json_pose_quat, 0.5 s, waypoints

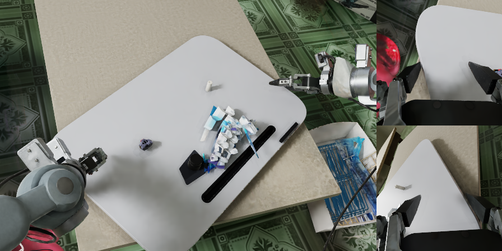R 692 -269 45, 45 65 -62, 30 -76 -58, 84. L 464 246 33, 61 -13 -79, 41 -80 44, 84. Camera -2 208 873, 55 -20 -81, -12 -98 16
{"right": {"position": [0.692, -0.269, 0.045], "rotation": [0.341, -0.896, -0.064, -0.276], "gripper": 0.084}, "left": {"position": [0.464, 0.246, 0.033], "rotation": [0.157, 0.903, 0.278, 0.286], "gripper": 0.084}}

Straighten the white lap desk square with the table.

{"right": {"position": [0.619, -0.285, 0.043], "rotation": [0.327, -0.902, -0.010, -0.283], "gripper": 0.083}, "left": {"position": [0.537, 0.262, 0.036], "rotation": [0.168, 0.899, 0.234, 0.330], "gripper": 0.083}}
